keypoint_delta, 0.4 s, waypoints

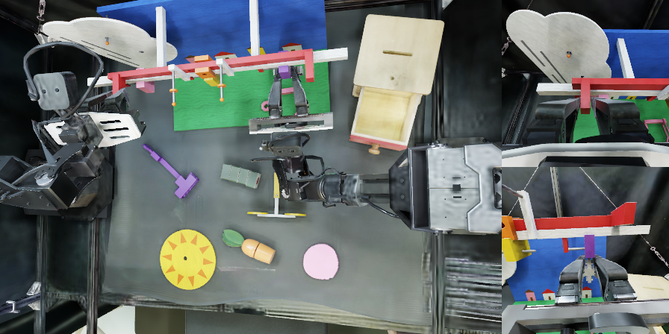R -83 627 201, -3 -28 96, 100 0 3, 13. L -369 554 157, -3 64 77, 100 0 4, 12. Camera 875, -23 97 5, 97 23 0

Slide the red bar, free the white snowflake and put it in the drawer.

R500500500513500500488500500 L476501499487499499511499500
